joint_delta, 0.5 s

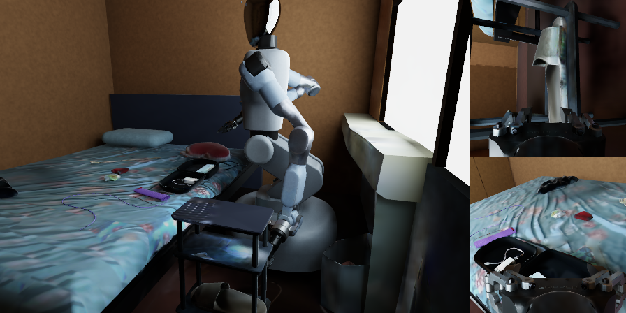R joints -123 37 47 136 41 -10 -11, 300 -157 611, 66 58 -48, 61 -79 -11, 103. L joints 96 -83 -28 -44 7 1 -64, -103 543 229, 24 91 -35, -2 -35 -94, 44. Camera -311 1486 905, 29 -93 -24, -95 -30 0

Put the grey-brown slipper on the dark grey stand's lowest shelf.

done
